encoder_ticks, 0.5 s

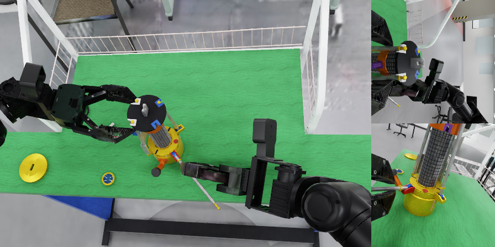R joints -16 -59 49 -107 -106 30 5, 378 -46 90, 27 86 -44, 26 -51 -82, 13. L joints -66 55 -96 -90 62 -15 -49, 443 37 218, -3 -96 -26, -100 3 0, 57. Camera 160 -200 874, 38 19 -91, 10 -98 -16
1862,1382,2608,828,844,2392,2107,13,1295,2671,954,1019,2752,1875,1495,57

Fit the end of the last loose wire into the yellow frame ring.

1862,1381,2607,828,842,2393,2106,15,1295,2671,954,1019,2752,1875,1495,72
